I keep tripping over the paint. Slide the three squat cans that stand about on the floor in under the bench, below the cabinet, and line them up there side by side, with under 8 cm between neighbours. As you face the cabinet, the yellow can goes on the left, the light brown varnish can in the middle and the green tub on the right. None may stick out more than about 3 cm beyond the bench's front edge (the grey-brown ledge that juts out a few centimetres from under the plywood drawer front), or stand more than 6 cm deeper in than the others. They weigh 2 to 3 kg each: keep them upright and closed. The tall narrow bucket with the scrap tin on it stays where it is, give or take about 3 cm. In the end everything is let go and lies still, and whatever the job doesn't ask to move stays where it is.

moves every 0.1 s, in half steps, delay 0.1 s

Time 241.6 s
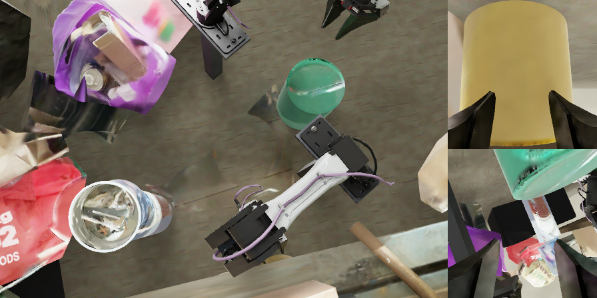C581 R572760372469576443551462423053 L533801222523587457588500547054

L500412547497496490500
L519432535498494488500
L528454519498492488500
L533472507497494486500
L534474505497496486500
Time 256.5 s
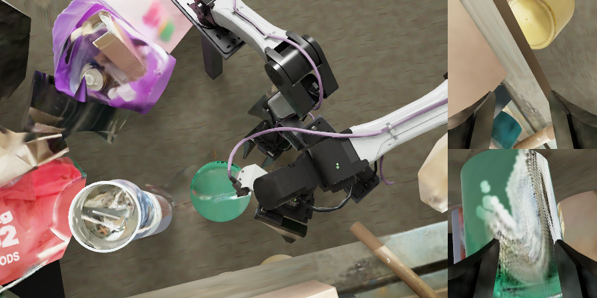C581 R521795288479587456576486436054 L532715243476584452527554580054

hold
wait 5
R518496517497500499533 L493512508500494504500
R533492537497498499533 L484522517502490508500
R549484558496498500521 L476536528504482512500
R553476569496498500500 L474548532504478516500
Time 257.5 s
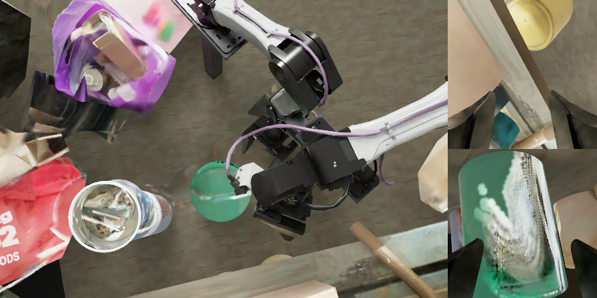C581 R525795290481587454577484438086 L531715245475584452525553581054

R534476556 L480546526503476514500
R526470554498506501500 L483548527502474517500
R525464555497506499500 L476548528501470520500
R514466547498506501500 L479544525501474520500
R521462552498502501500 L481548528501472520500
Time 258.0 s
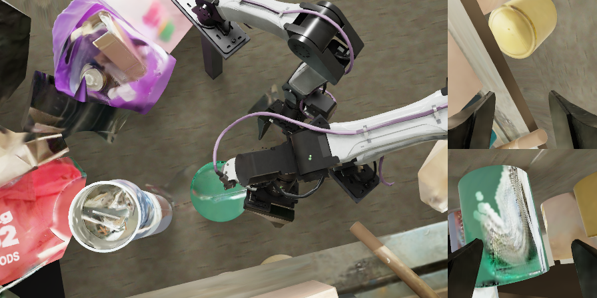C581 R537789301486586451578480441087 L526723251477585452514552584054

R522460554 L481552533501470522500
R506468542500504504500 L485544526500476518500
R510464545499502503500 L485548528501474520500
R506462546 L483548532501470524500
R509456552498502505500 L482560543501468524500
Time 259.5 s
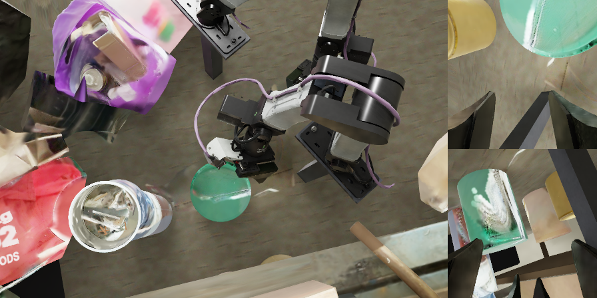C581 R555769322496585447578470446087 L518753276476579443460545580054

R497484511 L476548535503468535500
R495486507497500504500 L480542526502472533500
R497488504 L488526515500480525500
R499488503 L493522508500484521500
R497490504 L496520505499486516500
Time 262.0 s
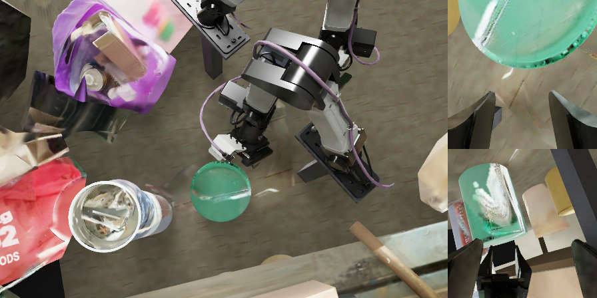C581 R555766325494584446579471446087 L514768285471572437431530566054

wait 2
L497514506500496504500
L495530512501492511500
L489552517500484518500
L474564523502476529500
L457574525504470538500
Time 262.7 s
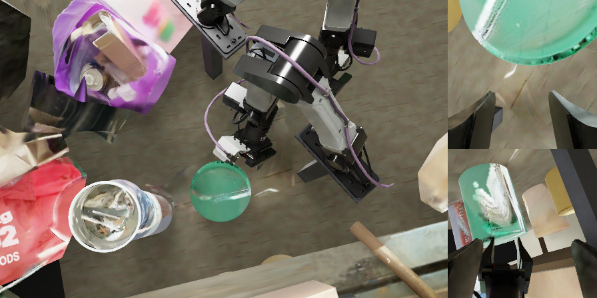C581 R555766325494584446579471446087 L516773285473571435429531563054

L453578523505468545500
L457576514505468543500
L459570508504470541500
L460562505504474538500
L463556504504476537500
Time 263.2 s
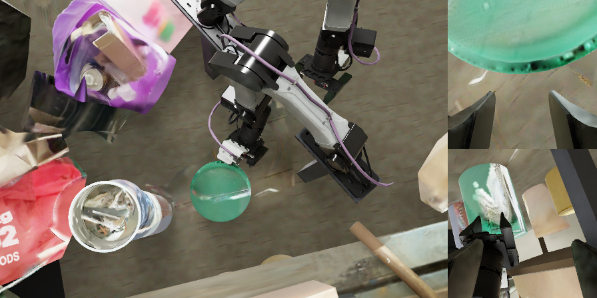C581 R555766325494584446579471446087 L511789287471565429414516549054

L469546501502480530500
L472538499502482526500
L468520494503492519500
L463510490501498515500
L468502483500500509500
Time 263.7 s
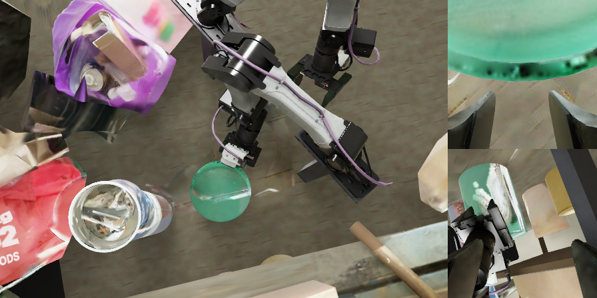C581 R555766325494584446579471446087 L507798287468561428409501541054

L475502475
L490496464491500500500
L502490456485500497500
L501478445472502499500
L497466429464500501500
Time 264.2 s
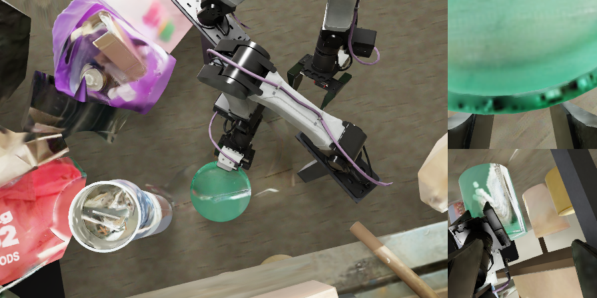C581 R555766325494584446579471446087 L503798286466562429409496541054

L486466417463502504500
L476464411464502505500
L466464401463502506500
L455462397464502508500
L446462397465504512500
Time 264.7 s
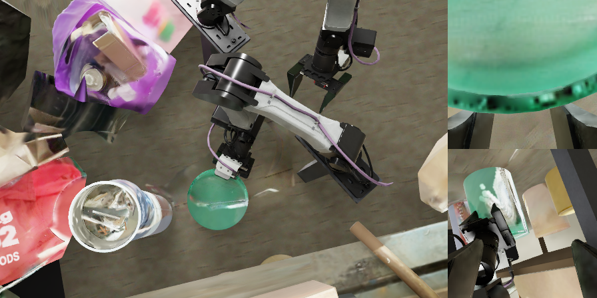C581 R555766325494584446579471446087 L503798278467560427409500542054

L439460401469504514500
L433458404473502517500
L431458403474500519500
L428456402475500520500
L429456404477500521500
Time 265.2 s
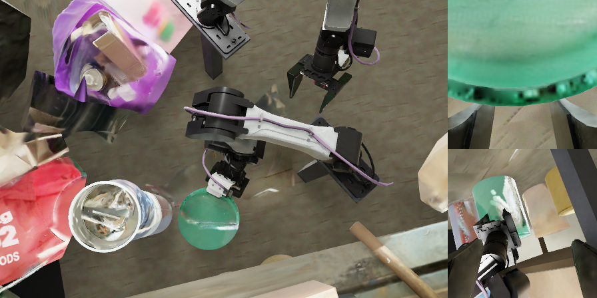C581 R555766325494584446579471446087 L498797263464555425411505546054

L424454404478500523500
L423452405481500524500
L416452406481500528500
L407450405483500532500
L396446406483500536500
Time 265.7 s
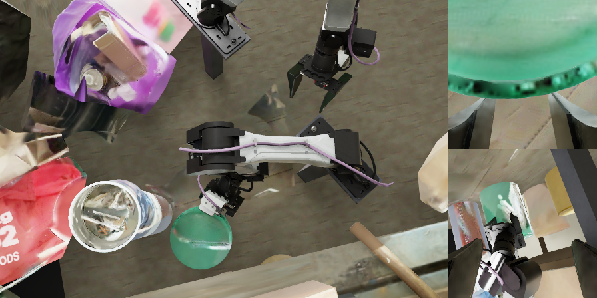C581 R555766325494584446579471446087 L494797251462553424413508549054

L391442409485500540500
L386438413484500542500
L385436419485500544500
L383434419486500546500
L383432419486502546500
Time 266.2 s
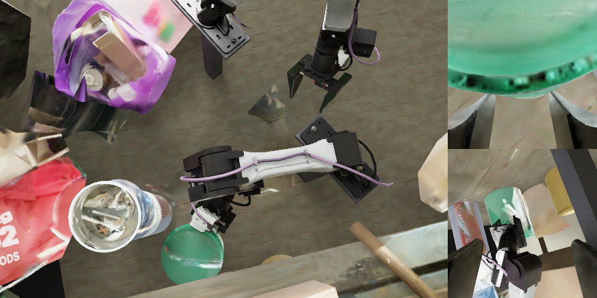C581 R555766325494584446579471446087 L488797240461550423413508549054

L392432433488502545500
L395430429488502545500
L394428425486502546500
L393426414483502545500
L398426423483502545500
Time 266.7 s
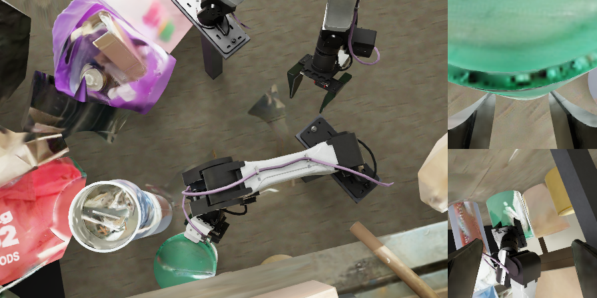C581 R555766325494584446579471446087 L483797233460549423413505549054

L399422416481500546500
L406420412481500546500
L407420402479500545500
L413418413480500544500
L415416407478496543500
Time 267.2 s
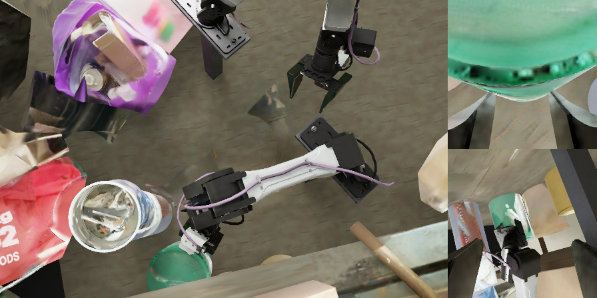C581 R555766325494584446579471446087 L479797226458547422413503549054

L419414403475494543500
L424416411474494541500
L426414403472492542500
L430412394471490540500
L434414406471490540500
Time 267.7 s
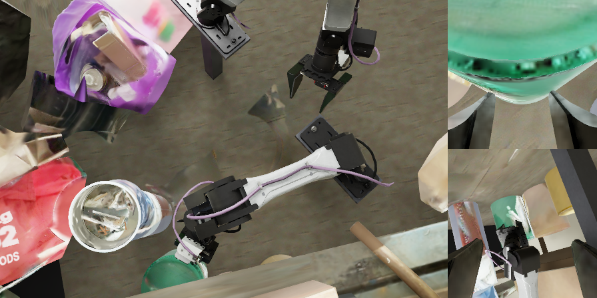C581 R555766325494584446579471446087 L475797219457544421412502548054

L437412398469488539500
L439410394468486537500
L439412390465484537500
L444410398467486536500
L448412397466484534500
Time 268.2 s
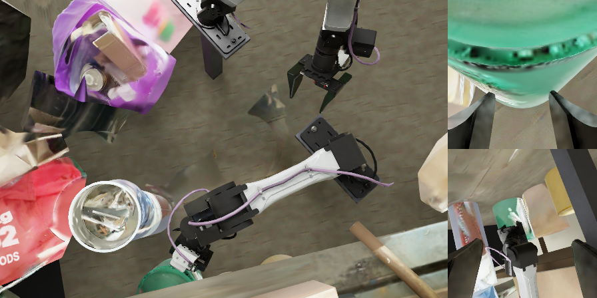C581 R555766325494584446579471446087 L472797213458538418411502546054

L449414396467484531500
L446416390463482529500
L445416382463482529500
L445414380465482528500
L452414387468486528500
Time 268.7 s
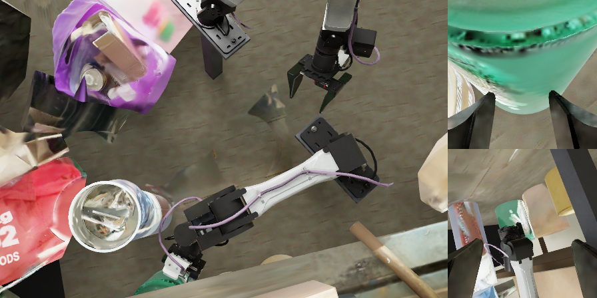C581 R555766325494584446579471446087 L466798205460530413410505543054

L457414398469488528500
L464416415475490529500
L468416426477492530500
L477436453484496525500
L483454468487498518500
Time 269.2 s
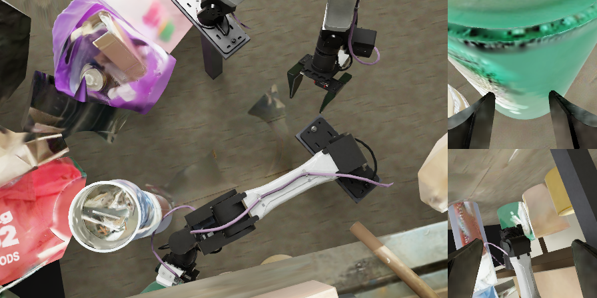C581 R555766325494584446579471446087 L463797198462525411409505540054

L484460474489500517500
L490470485491500514500
L494478492492502511500
L496486500493502508500
L497492504495504507500
L499494507496504505500
L502498508497504504500
L501496511497504506500
L499492514495506507500
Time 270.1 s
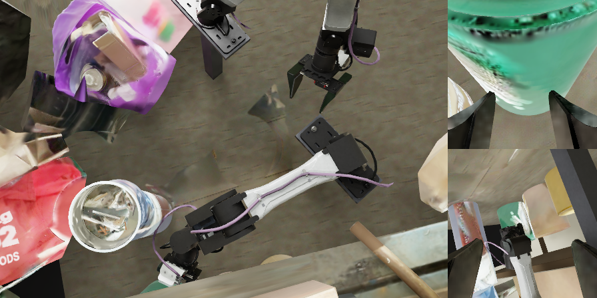C581 R555766325494584446579471446087 L465798199463526411409507540054

L496490518495506507500
L494486514494506510500
L490484507494504510500
L488482502493504513500
L488482499493504513500
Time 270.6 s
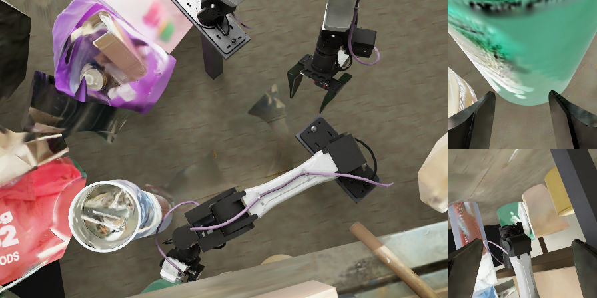C581 R555766325494584446579471446087 L466799202463527411409508540054

L487482500495504512500
L487482500494504510500
L487484500496504509500
L489488501495504507500
L491492500498504505500
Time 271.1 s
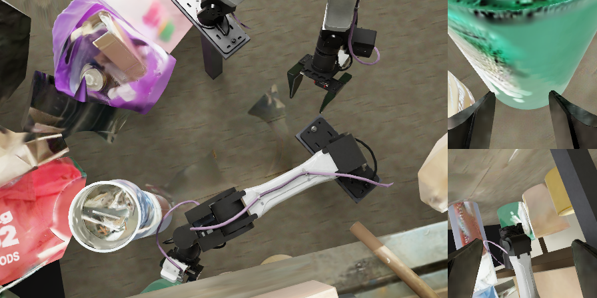C581 R555766325494584446579471446087 L466797202462524411409506540054

L494496501
L493496499
L496498500
L496498500
L496498500
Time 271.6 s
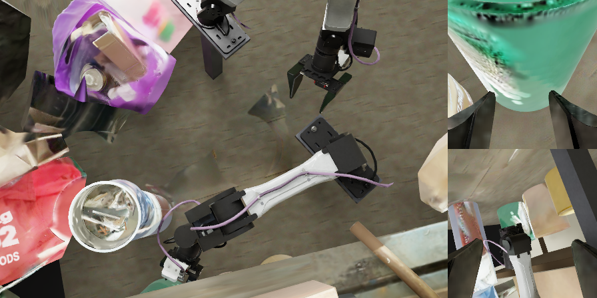C581 R555766325494584446579471446087 L465797202461523411409504541054

hold
hold
hold
hold
hold
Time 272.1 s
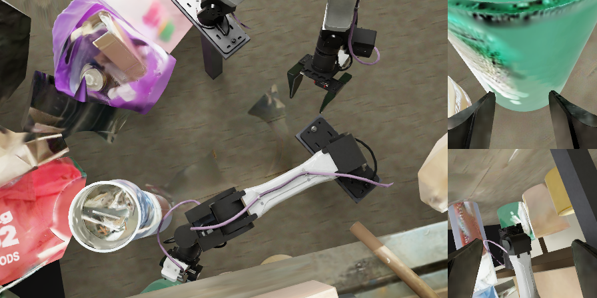C581 R555766325494584446579471446087 L465797202460523411409504542054

L518496513503498496534
L536492529505496493534
L547478545510496493521
L532448548509494500500
L505428531503492510500
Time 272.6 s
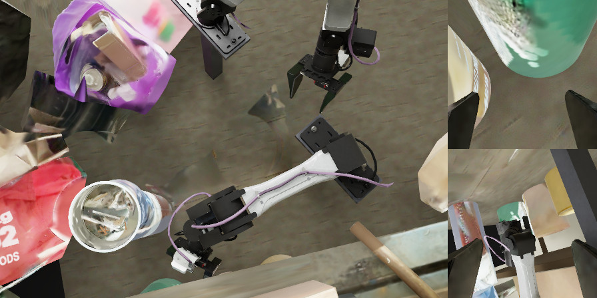C581 R555766325494584446579471446087 L476802210463534414411513544087

L501410531501490515500
L514406540503488514500
L525390552505490513500
L523378556505490513500
L516370552504490516500
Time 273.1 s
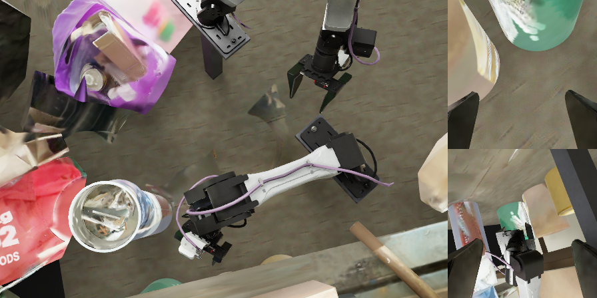C581 R555766325494584446579471446087 L483790222462541417412513546087

L517368554504490516500
L526380554505492513500
L541392555505492509500
L533432532503490505500
L522466511502488504500
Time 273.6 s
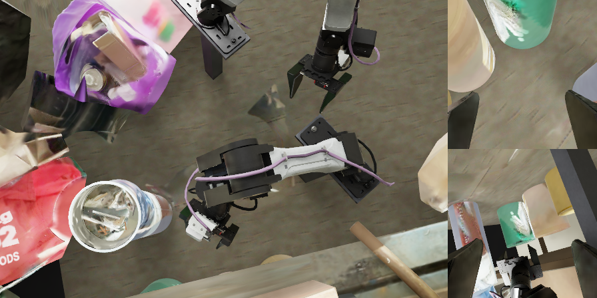C581 R555766325494584446579471446087 L486765235456541420413505550087

L512492493501486502500
L513496491500488500500
L511494490498488501500
L511492490498488501500
L507492492498490501500
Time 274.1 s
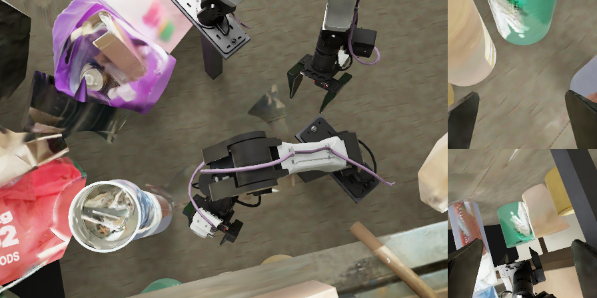C581 R555766325494584446579471446087 L488764237457542420413504548087

L502490492498492501500
L500492496
L498496496
hold
L496500500
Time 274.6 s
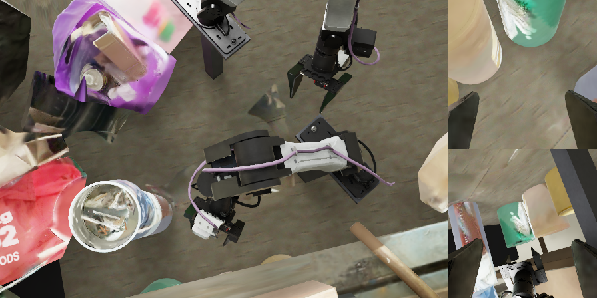C581 R555766325494584446579471446087 L489763236461541418410504544087

L496500500
L494500501
L494498501
L496500500
L496498500
L496500500
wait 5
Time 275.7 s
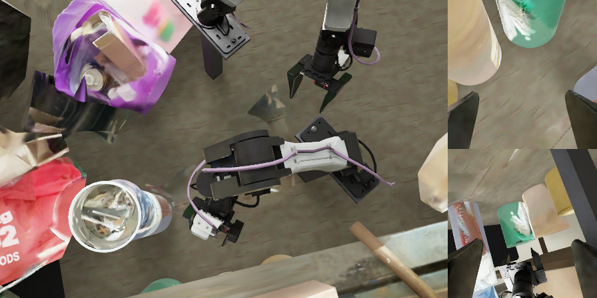C581 R555766325494584446579471446087 L488763236461541418410504544087

hold
hold
hold
hold
hold
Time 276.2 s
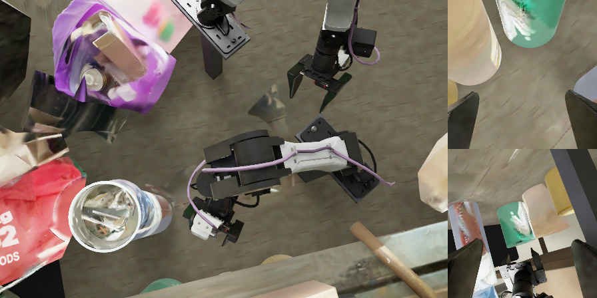C581 R555766325494584446579471446087 L488763236461541418410504544087

hold
hold
hold
hold
hold
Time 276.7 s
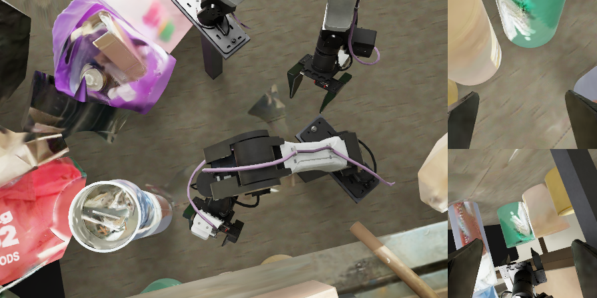C581 R555766325494584446579471446087 L488763236461541418410504544087

done
